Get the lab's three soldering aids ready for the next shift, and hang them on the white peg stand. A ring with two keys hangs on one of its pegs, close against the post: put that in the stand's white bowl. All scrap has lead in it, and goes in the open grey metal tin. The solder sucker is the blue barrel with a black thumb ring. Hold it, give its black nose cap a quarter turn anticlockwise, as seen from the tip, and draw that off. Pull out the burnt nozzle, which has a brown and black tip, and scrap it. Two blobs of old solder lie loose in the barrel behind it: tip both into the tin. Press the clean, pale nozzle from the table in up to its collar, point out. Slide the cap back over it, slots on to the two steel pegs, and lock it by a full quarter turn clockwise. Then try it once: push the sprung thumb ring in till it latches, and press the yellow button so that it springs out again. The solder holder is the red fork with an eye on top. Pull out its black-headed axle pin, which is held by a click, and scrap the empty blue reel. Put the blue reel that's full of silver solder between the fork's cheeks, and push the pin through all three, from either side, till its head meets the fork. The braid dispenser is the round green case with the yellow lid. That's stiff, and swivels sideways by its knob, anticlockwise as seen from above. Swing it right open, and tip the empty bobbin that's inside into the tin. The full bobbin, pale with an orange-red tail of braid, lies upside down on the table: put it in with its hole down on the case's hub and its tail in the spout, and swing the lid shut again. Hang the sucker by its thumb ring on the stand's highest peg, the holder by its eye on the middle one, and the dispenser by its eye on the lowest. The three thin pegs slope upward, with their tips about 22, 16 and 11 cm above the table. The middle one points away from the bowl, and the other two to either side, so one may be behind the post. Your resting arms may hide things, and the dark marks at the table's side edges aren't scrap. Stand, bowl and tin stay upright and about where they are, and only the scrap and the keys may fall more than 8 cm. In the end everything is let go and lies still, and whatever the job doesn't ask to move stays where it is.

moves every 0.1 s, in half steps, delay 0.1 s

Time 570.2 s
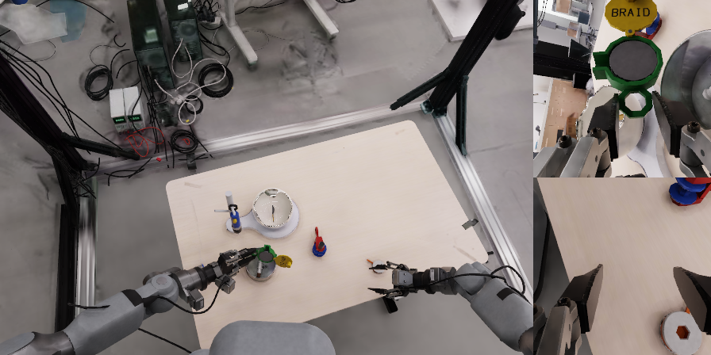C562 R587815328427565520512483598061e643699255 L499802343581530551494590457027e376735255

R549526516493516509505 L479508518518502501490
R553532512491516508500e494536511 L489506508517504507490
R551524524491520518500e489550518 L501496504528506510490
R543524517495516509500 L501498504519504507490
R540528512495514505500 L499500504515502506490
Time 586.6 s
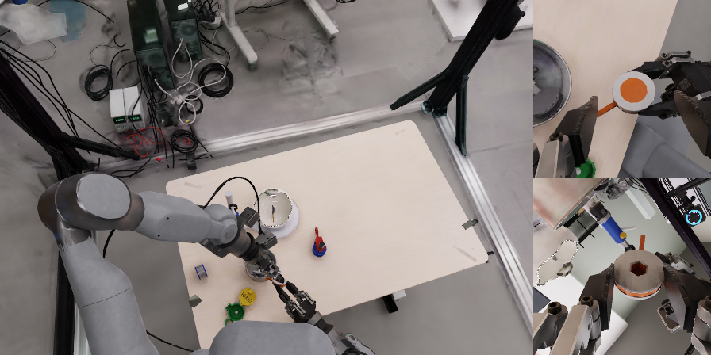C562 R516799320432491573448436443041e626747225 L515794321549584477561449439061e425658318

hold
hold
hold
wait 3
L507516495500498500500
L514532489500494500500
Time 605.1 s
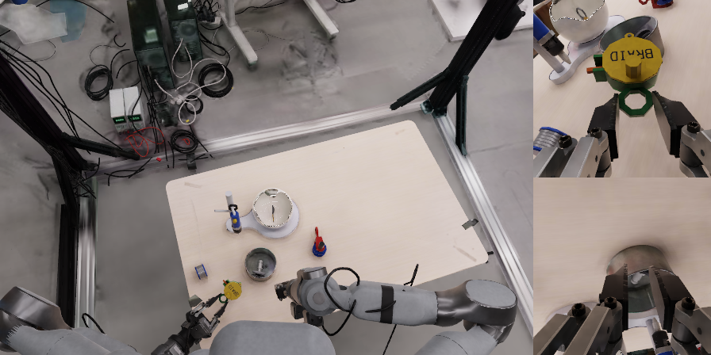C562 R519807321471590532407482467025e626723284 L476814312558535574565536433027e377720279

R545498525510504496500 L488498524515506506490
R540498522508504497509 L492494524515508506490
R553496536513504496509 L492492524517512507490
R561496541515506493506 L488492528522512509490
R543500525509504494500 L489498520515506506490
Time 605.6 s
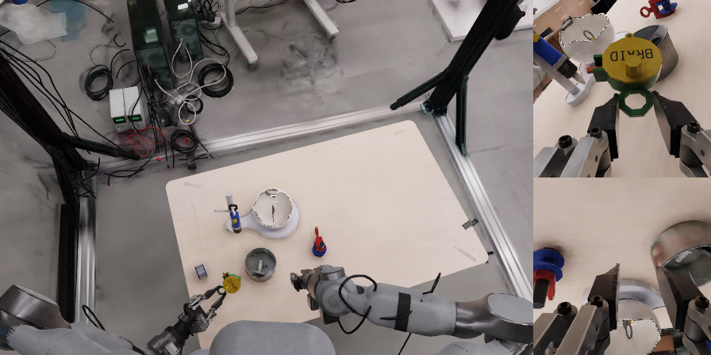C562 R533806330477587543405490470034e633718276 L475811317563526573556550434027e377719280

R537500528510504496507e512500474 L489498520513506506490
R550502542512504496507e515498467 L493492521518512509490
R558506547511506494505 L488494528520512511490
R542504534507506495500 L489496522513508508490
R538506534508504497500 L491496520513508508490e495494493
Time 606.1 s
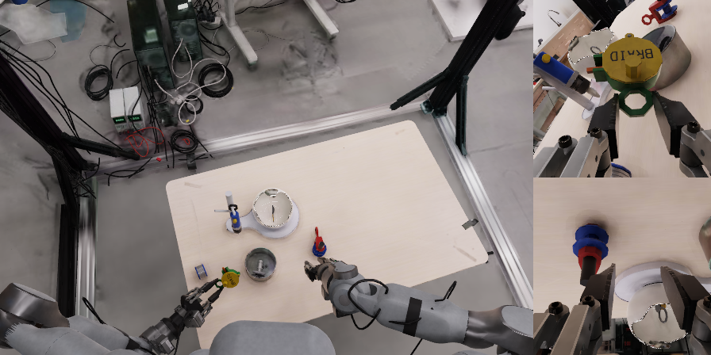C562 R543806339482584551404496472040e636716270 L473810322567520571548561437027e377718280

R544508547510502496500 L491494522518512509490e495494493
R557512553509504494500 L486496527520512509490
R541510538505504495500 L487498520513508508490
R521506517 L488494526518512509490
R505502503 L489488530525520514490
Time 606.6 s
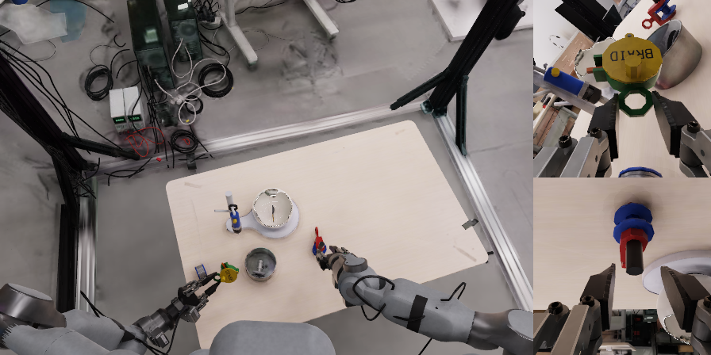C562 R552807349485581557403500474040e637715268 L472808326574515565536573442027e376716280

L481490542529522517490
L481488542529522517490
L482492539527522518490
L484490537527522518490
L484490537527522518490e498484500
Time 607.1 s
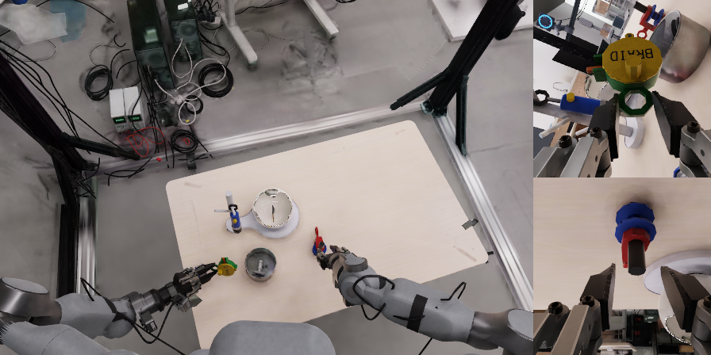C562 R552807349485581557403500474040e637715268 L469806332584512553515588455027e376712282

L484490537525524518490e498484502
L482490539526522520490
L483490541526522520490
L486488537525524518490
L486490537525526518490
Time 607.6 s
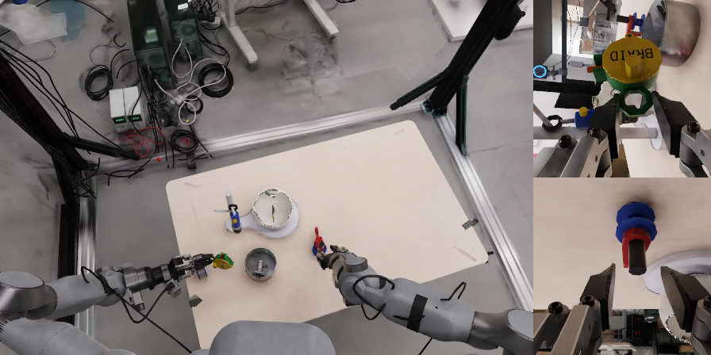C562 R552807349485581557403500474040e637715268 L467804340592518534490597477027e377708285

L486490537523526518490
L486488537524524520490
L486488537523524518490
L487490535521526519490
L487490535521526519490
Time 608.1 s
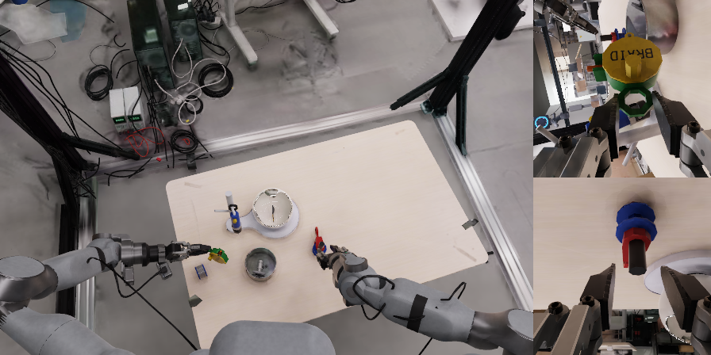C562 R552807349485581557403500474040e637715268 L464802345595528516472596499027e379704290

L487488535521526519490
L487492533521528519490
L489490532521528519490
L489490532521526519490
L489490532519528519490
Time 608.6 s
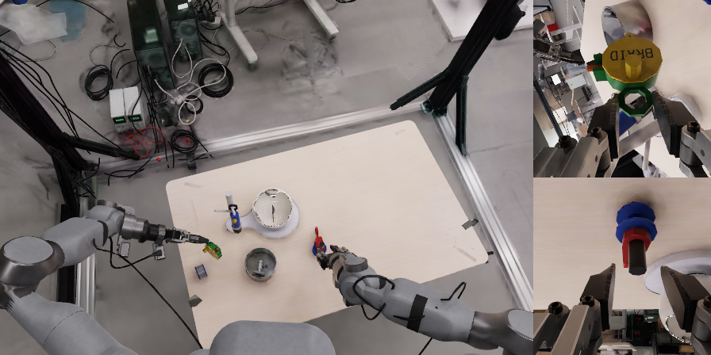C562 R552807349485581557403500474040e637715268 L462801351591542498460588525027e384699298

L491490530519528519490
L491490532519528517490
L491492530519530517490
L491494532519530517490
L493490532519530517490
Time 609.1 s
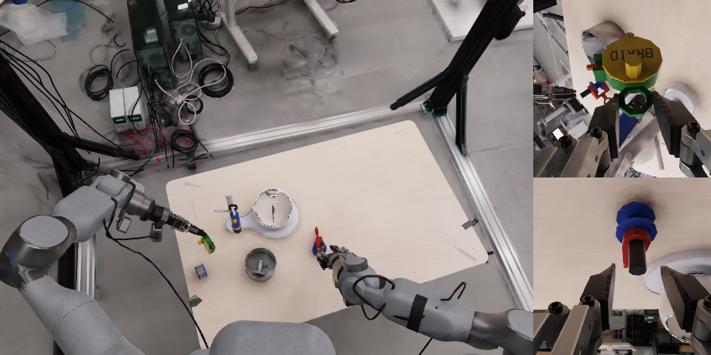C562 R552807349485581557403500474040e637715268 L460800356580558482457575551027e392693306

L493492530519530517490
L495490529519530515490
L494492527519530515490
L495494519512516510490
L499492518509514507490
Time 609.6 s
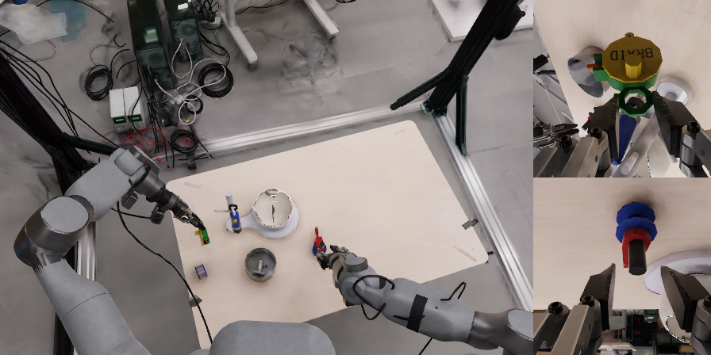C562 R552807349485581557403500474040e637715268 L459799362564571473464560572027e401688314

L494498515510520511490
L499494520512522510490
L499492520511520508490
L497494519511520508490
L497494519511522508490
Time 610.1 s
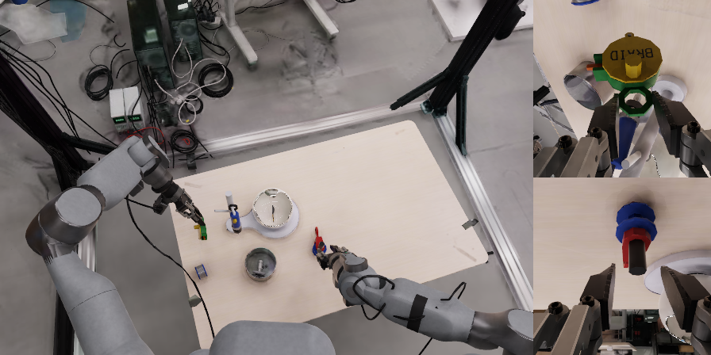C562 R552807349485581557403500474040e637715268 L459799365553579469473551582027e407685318

L498494514507512505490
L497496509
L495498505
L497498505
L497498505
L497498505
L499498504
hold
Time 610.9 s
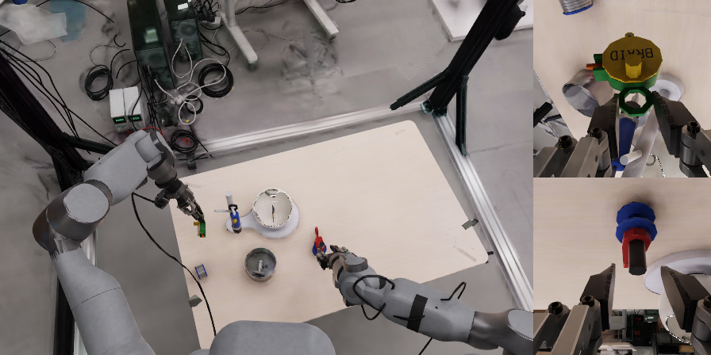C562 R552807349485581557403500474040e637715268 L458798367549581468478547586027e411683320

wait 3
L500498510507514505490
L501498518512530510490
L508494523514536512490
L508496523514534512490
L506496521514534510490
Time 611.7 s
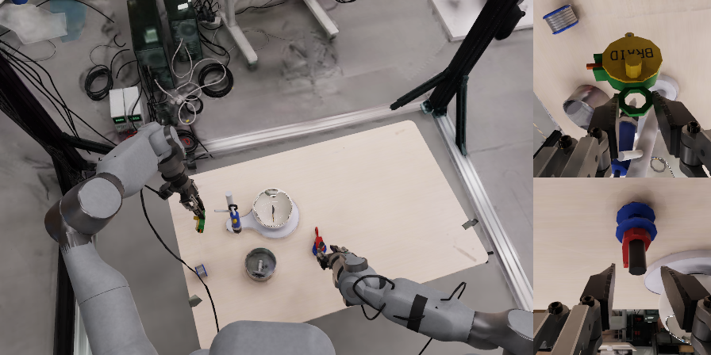C562 R552807349485581557403500474040e637715268 L458798370536587466493538592027e417681322

L508496521514536510490
L510496523513536508490
L512496522513536506490
L512498524513536506490
L514498524513536506490
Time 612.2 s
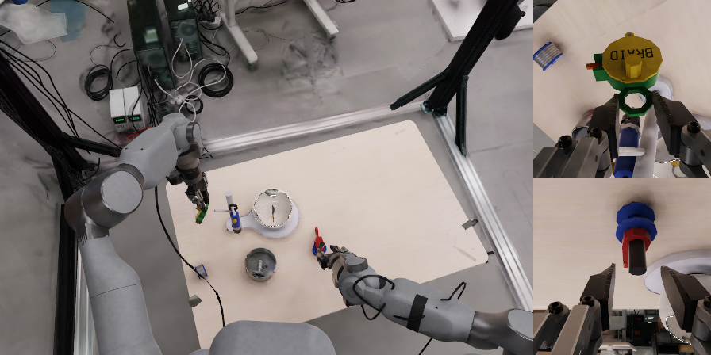C562 R552807349485581557403500474040e637715268 L460797376519593469522527594027e427678326

L518498523511538504490
L520498523511538502490
L524500524508538501490
L524500524508538499490
L526502524506534497490
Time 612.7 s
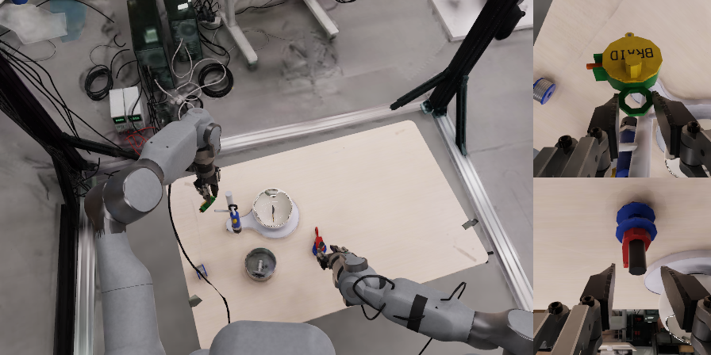C562 R552807349485581557403500474040e637715268 L466796383506596474556518581027e436677328

L525502518504528497490
L521502515504522497490
L518502511502518498490
L516504510502516498490
L515504508500514498490e499524504
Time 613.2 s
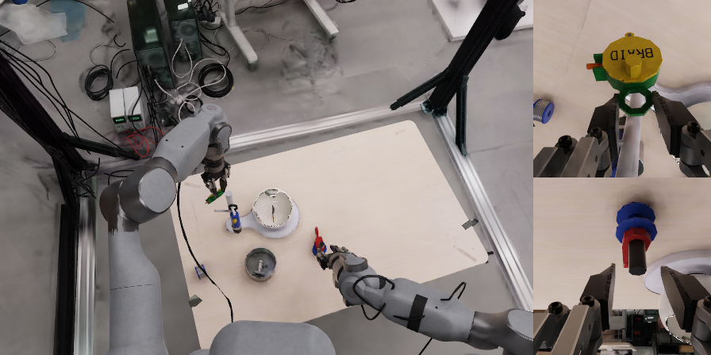C562 R552807349485581557403500474040e637715268 L470796387504597476571514569027e441679329

L513504508500512498490e494526503
L519504507501510496490
L515502506500512498490
L511502504500508498490
L504504501
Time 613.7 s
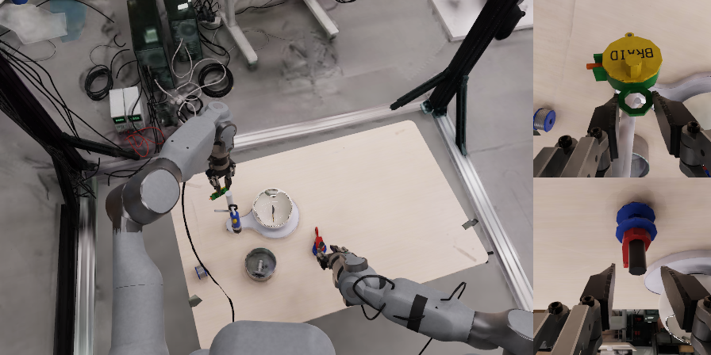C562 R552807349485581557403500474040e637715268 L474796389503597476578513561027e442683330

L500504498e492510499
L500504498e492510499
L505504495
L501504496
hold
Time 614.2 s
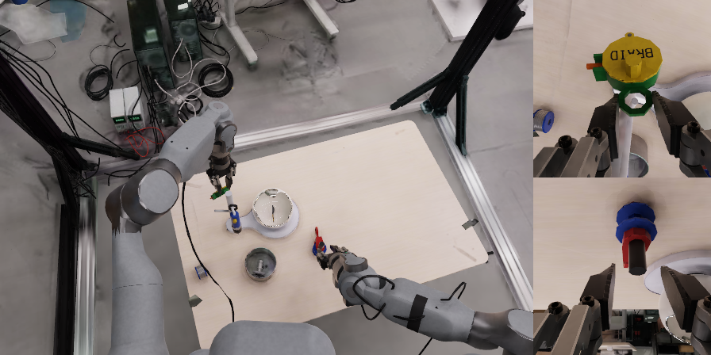C562 R552807349485581557403500474040e637715268 L473796389503597476578513561027e442684330

hold
hold
hold
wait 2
L505516495
L511530492498502502490
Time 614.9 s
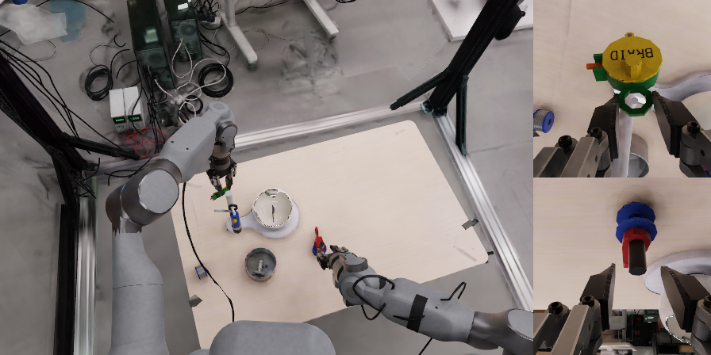C562 R552807349485581557403500474040e637715268 L474797389503597476578513561027e442684330

L511524490
L509516490
L503514493e484508499
L503510491e482510499
L510508488
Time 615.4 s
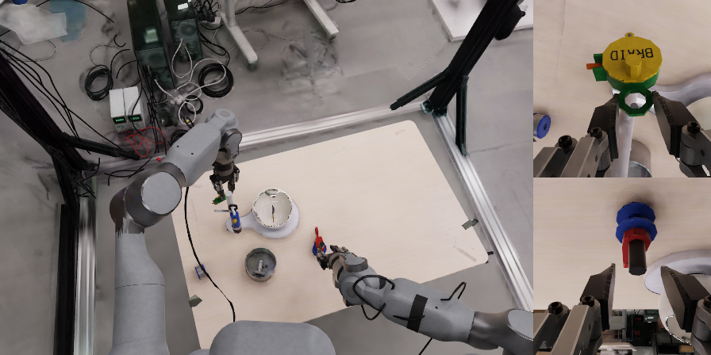C562 R552807349485581557403500474040e637715268 L475802387501597476579514560027e442687330

L508508489
L506508489
L504508489
L503504493
L503502493
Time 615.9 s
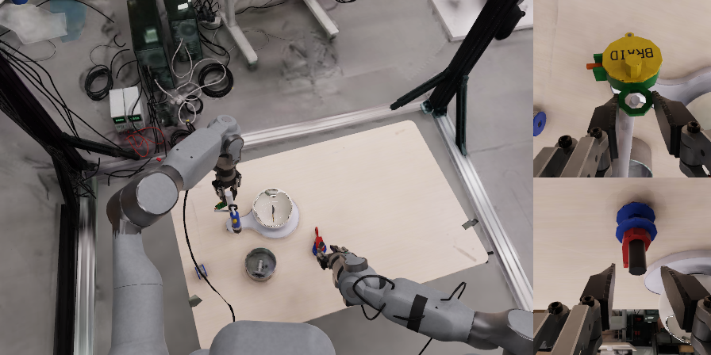C562 R552807349485581557403500474040e637715268 L477805384502597475579514560027e440688330

L503504493
L501502496e488502498
Le489502498
hold
hold
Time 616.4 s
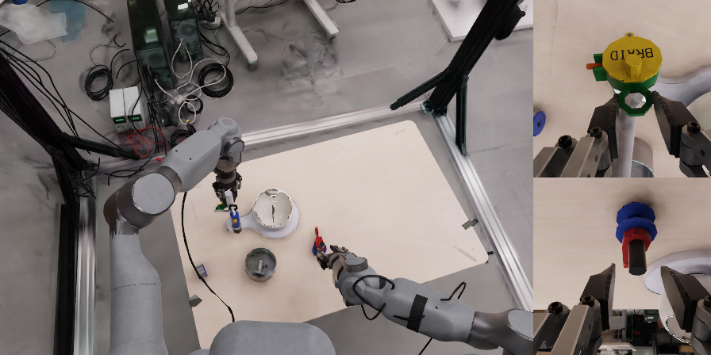C562 R552807349485581557403500474040e637715269 L477805383501597475579514560027e438688330

hold
R494518513 L505508491499502492490
R488536528 L508514485495506485490
R490540528 L505516479493506483490
R498534523 L507516483495504483490
R500518510500500500460 L505508491496502490490
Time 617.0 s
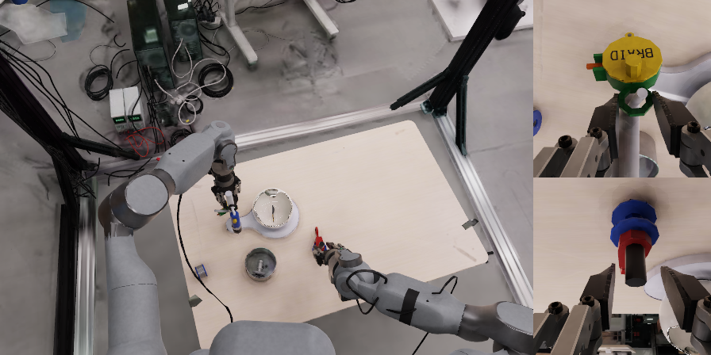C562 R550813353485581557403500474040e635718272 L478808380510596472582508557027e436690330

R500506502500500500460 L501502496
R500502500500500500471 L504498501
R500502500500500500484 L503498504
R500500500500500500484 L501498504
R500500500500500500484
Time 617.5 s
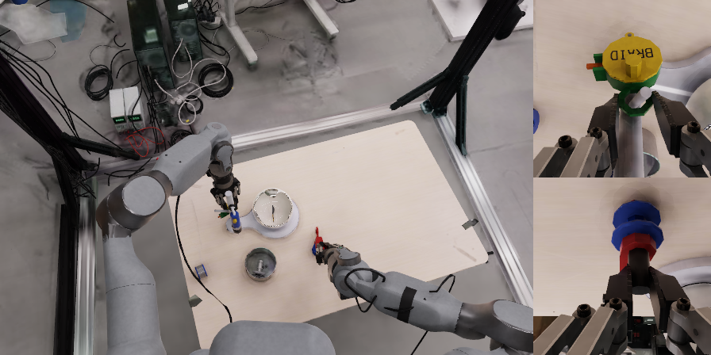C562 R550814354485581557403500474016e634719273 L479808379512595471582506556027e434691329

L500500500500500500522
L500500500500500500522
L500500500500500500519
L500500500500500500506
hold
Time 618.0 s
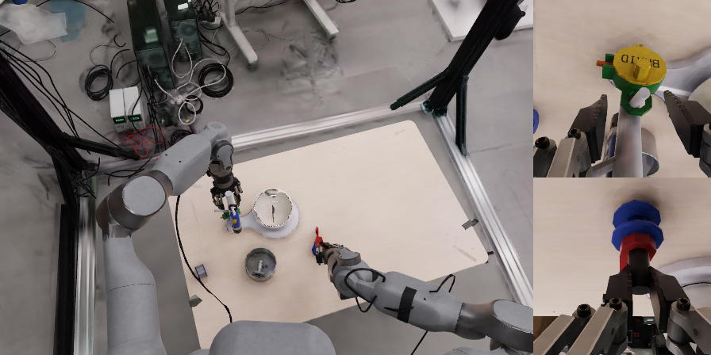C562 R550814354485581557403500474016e634719273 L479808379512595471582506556046e434691329

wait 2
R500476500
R500452500
R472434490503488504490 L497478507
R446434479505476503490 L494458513e487488496
R434446470507474503490 L495450521e485484496
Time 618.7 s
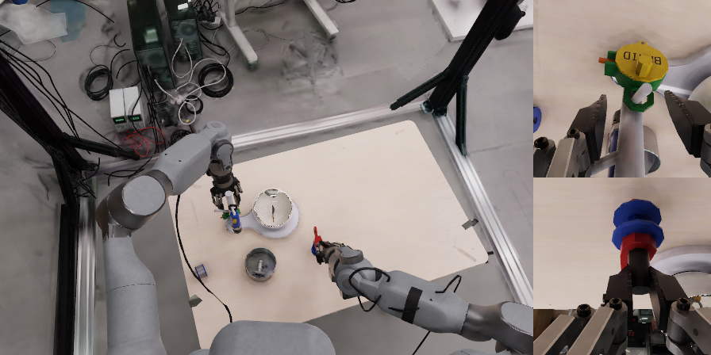C562 R547806352482581556405500469016e635716272 L478806379512595470583507556047e434690329

R435456472507474503490 L495456519
R443466473502476502490 L496464515
R443468477505476503490 L476484512500488498500
R438466478505474503490e497502507 L457500511500474498500
R445474477502478502490 L451508508498474500500
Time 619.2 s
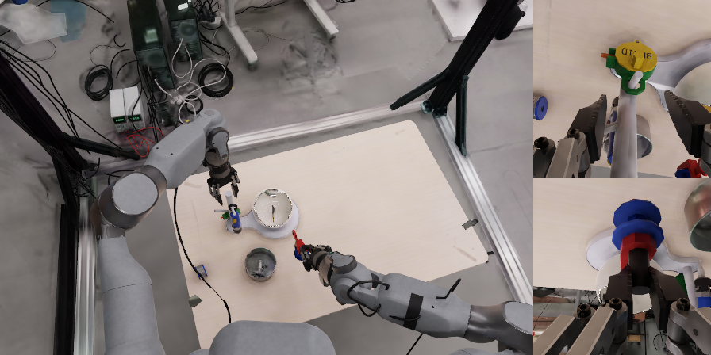C562 R532797345468578553414500448016e636714272 L476798382515595471579506561047e431688328

R442472481505476503490 L461512498494476499506
R435474476505472503490 L468514493491470497506
R449478484505478503490 L467512495494476499500
R447482484505478503490 L472510490491476497500
R439482484507472503490e487486533 L479508485489470494500
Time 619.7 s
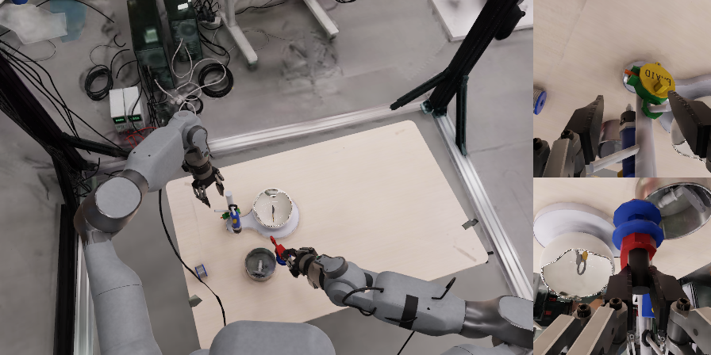C562 R517792339454576546429499430016e633715277 L467800382525592470562509578052e423690326

R453484487505480503490e489480530 L478508489491478497500
R456488493504478501490 L483506483489478498505
R440490490507470503490 L492506475487470492505
R461492496504482501490 L487508480491480495500
R492498501 L492506477489480496500e487494494
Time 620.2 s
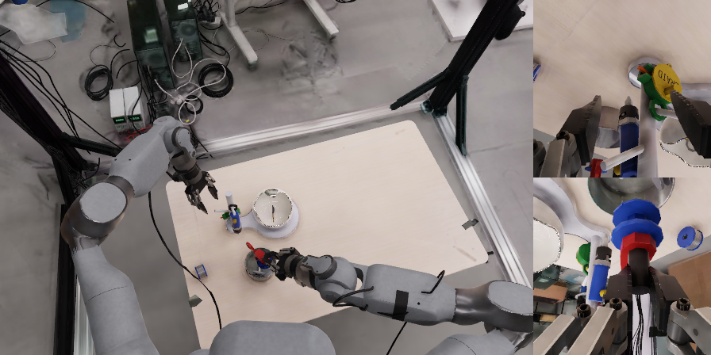C562 R504790336443573538445501416016e630713283 L463801378535588469544514589056e416692323

R501496504e498478511 L505502469482472491500e485494492
R498496502e498474512 L492504463481470493505
R501496504 L493504461480470491505
L507504454478472487506
L513502453476472488500
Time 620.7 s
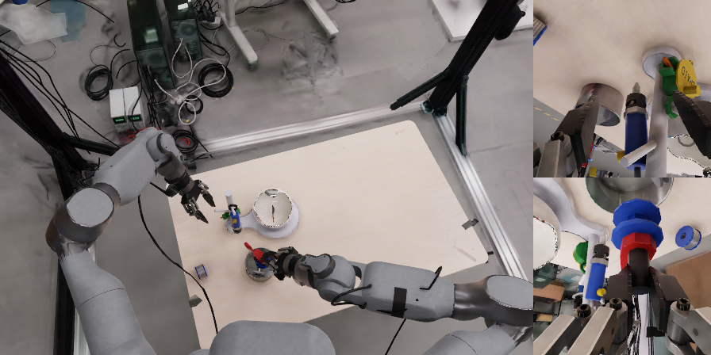C562 R503789336443573538446501416016e630710285 L464801370550580467523525594060e410693320

L517500455476472488500
Re498476511 L519498454476474488500
Re498474512 L519500454475474486505
L523500456473474486505
L523500456472476488505e481514485
